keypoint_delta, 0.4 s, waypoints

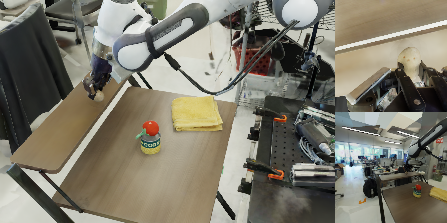R -226 637 966, -32 94 14, -49 -4 -87, 28. Camera 812, 0 59 81, 100 0 0

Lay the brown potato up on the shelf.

R491513504492499484518503533
